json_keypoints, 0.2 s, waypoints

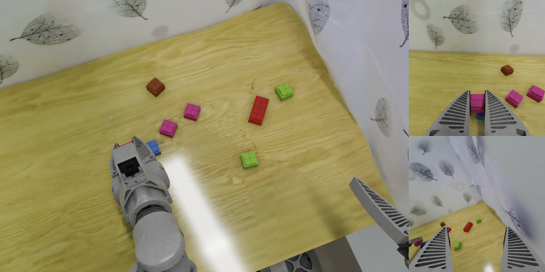R 291 -253 220, 92 1 -39, -13 -94 -32, 119. L 542 152 62, 79 10 -61, 12 -99 1, 30. Camera 234 78 831, 34 -11 -93, -30 -95 0
{"right": {"points": [180.3, -254.3, 266.8, 299.6, -188.2, 242.2, 281.9, -318.3, 197.5]}, "left": {"points": [447.2, 140.6, 134.7, 545.1, 127.0, 62.1, 538.8, 177.0, 61.8]}}

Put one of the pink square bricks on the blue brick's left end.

{"right": {"points": [180.3, -254.3, 266.8, 299.6, -188.2, 242.2, 281.9, -318.2, 197.5]}, "left": {"points": [444.4, 144.2, 126.8, 540.7, 144.3, 54.4, 538.5, 164.2, 54.3]}}
